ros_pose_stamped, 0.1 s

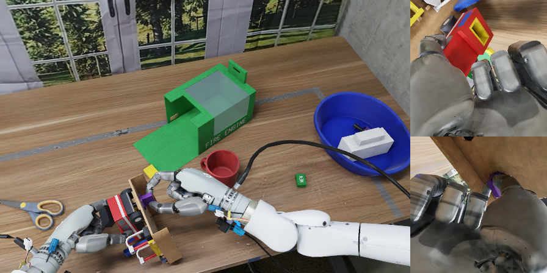R 421 78 159, 3 92 -39, -98 -4 -18, 6, tips -51 -154 229, -49 -167 230, -23 -143 136, -2 -144 133, 17 -151 126. L 405 142 101, -9 -76 -64, 96 11 -27, 47, tips -80 138 221, -88 205 222, -45 148 126, -24 150 123, -4 157 116. Camera 39 67 852, 59 -17 -79, -28 -96 0
right_pose: {position: {x: 0.4207, y: 0.0783, z: 0.1589}, orientation: {x: -0.634, y: 0.539, z: 0.343, w: 0.435}}
right_gripper: {position: 0.0057}
right_thumb: {thumb_x: -0.0509, thumb_y: -0.1535, thumb_z: 0.2289}
right_index: {index_x: -0.0489, index_y: -0.1675, index_z: 0.2301}
right_middle: {middle_x: -0.0231, middle_y: -0.1425, middle_z: 0.1362}
right_ring: {ring_x: -0.0021, ring_y: -0.1440, ring_z: 0.1330}
right_little: {little_x: 0.0172, little_y: -0.1507, little_z: 0.1256}
left_pose: {position: {x: 0.4047, y: 0.1417, z: 0.1008}, orientation: {x: 0.559, y: 0.713, z: -0.361, w: 0.219}}
left_gripper: {position: 0.0468}
left_thumb: {thumb_x: -0.0799, thumb_y: 0.1378, thumb_z: 0.2205}
left_index: {index_x: -0.0877, index_y: 0.2049, index_z: 0.2218}
left_middle: {middle_x: -0.0450, middle_y: 0.1482, middle_z: 0.1258}
left_ring: {ring_x: -0.0239, ring_y: 0.1502, ring_z: 0.1232}
left_little: {little_x: -0.0044, little_y: 0.1571, little_z: 0.1160}

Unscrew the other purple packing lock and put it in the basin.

right_pose: {position: {x: 0.4192, y: 0.0782, z: 0.1557}, orientation: {x: -0.635, y: 0.541, z: 0.344, w: 0.432}}
right_gripper: {position: 0.0000}
left_pose: {position: {x: 0.4050, y: 0.1425, z: 0.0990}, orientation: {x: 0.557, y: 0.715, z: -0.362, w: 0.218}}
left_gripper: {position: 0.0048}
left_thumb: {thumb_x: -0.0798, thumb_y: 0.1375, thumb_z: 0.2206}
left_index: {index_x: -0.0875, index_y: 0.2045, index_z: 0.2219}
left_ring: {ring_x: -0.0239, ring_y: 0.1503, ring_z: 0.1231}
